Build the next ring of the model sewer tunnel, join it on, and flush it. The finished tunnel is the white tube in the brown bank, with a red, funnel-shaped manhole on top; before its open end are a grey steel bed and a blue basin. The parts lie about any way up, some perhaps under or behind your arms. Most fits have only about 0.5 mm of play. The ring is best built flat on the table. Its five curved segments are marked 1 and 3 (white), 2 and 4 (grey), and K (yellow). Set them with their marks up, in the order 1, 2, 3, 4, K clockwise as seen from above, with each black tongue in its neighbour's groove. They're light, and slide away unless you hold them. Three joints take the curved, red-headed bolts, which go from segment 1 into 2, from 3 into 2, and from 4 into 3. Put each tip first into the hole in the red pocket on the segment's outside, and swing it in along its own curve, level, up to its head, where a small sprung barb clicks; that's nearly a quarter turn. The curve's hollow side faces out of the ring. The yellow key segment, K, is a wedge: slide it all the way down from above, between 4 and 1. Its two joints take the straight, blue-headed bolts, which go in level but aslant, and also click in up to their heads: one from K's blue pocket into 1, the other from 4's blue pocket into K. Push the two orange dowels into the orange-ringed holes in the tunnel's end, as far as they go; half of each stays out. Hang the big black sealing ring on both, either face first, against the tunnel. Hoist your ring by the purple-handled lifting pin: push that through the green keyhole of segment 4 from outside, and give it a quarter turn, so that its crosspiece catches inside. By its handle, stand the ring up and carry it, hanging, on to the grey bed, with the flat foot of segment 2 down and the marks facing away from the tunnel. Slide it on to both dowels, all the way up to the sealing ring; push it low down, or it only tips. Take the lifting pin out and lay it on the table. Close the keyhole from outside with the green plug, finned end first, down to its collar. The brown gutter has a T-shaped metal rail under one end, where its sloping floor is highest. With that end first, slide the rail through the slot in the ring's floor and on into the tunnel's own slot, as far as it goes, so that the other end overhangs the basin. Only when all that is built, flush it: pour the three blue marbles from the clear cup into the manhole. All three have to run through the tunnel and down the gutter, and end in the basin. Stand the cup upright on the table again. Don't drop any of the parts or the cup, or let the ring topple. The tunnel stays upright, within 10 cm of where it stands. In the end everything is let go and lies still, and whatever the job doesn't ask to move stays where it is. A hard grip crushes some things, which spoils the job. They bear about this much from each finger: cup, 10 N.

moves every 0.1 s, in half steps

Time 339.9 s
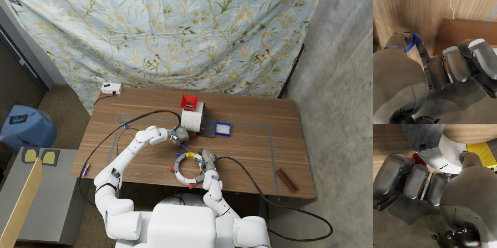C557 R520827398457586526449501414021e578784272 L495825419491599508571501570010e412757333

L507504490
L506504494
L502504496
L502504498
L502504498
L502502498
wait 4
L500502498
L502502498
L504502498
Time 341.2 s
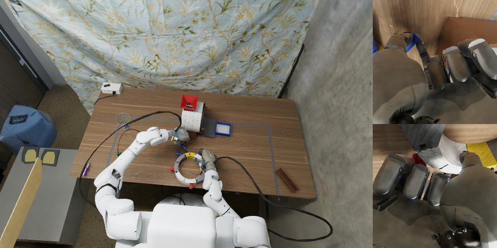C557 R520827398457586526449501414021e578784272 L496826418491599508571501570010e413757333

L506502498
L506502496
L506502496
L504502498
hold
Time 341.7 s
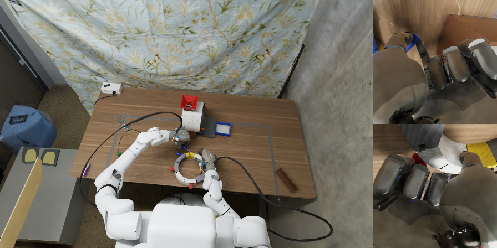C557 R520827398457586526449501414021e578784272 L497826417491599508572501570010e413758333

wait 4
L502500498
L504498498
L506498496
L506498496
L506500494
